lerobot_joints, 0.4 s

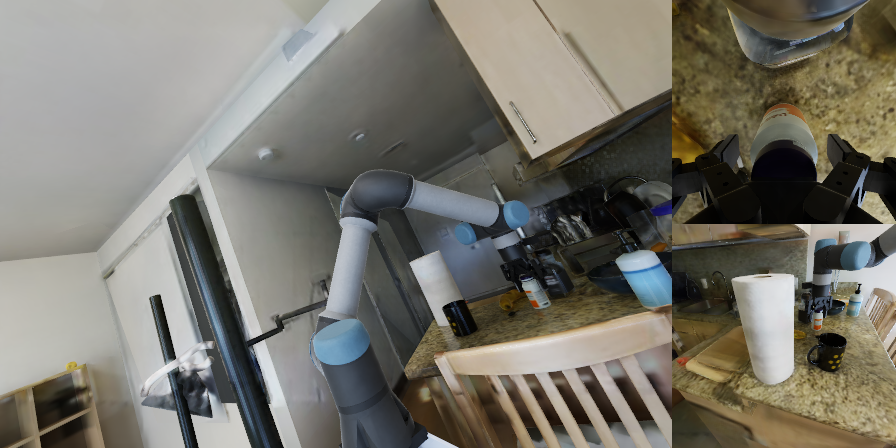R joints -189 -54 87 -123 -90 2, 688 27 62, 0 0 -100, -19 -98 0, 78. Camera -210 -589 336, 46 87 19, 85 -36 -39
{"j1.pos": -189.0, "j2.pos": -54.4, "j3.pos": 87.3, "j4.pos": -122.7, "j5.pos": -90.0, "j6.pos": 2.2, "grip.pos": 91}

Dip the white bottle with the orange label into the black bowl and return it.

{"j1.pos": -189.1, "j2.pos": -54.4, "j3.pos": 87.1, "j4.pos": -122.5, "j5.pos": -89.8, "j6.pos": 2.1, "grip.pos": 8}
